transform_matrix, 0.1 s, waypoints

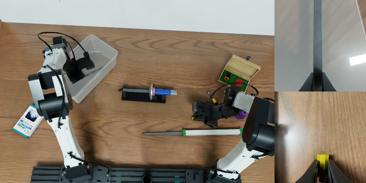R 262 -216 16, 1 62 -78, 100 -8 -5, 13. L 443 333 33, 12 -21 -97, -84 -55 2, 10. Camera -23 57 933, 41 0 -91, 4 -100 2
right matrix: 0.092 0.996 0.008 0.262 0.777 -0.077 0.624 -0.216 0.622 -0.051 -0.781 0.016; gripper: 0.013
left matrix: 0.537 -0.836 0.116 0.443 -0.810 -0.549 -0.206 0.333 0.236 0.016 -0.972 0.033; gripper: 0.010

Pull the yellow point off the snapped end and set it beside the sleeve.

right matrix: 0.099 0.995 0.007 0.262 0.774 -0.082 0.627 -0.216 0.625 -0.056 -0.779 0.016; gripper: 0.032
left matrix: 0.534 -0.837 0.118 0.443 -0.813 -0.546 -0.200 0.333 0.232 0.011 -0.973 0.033; gripper: 0.030
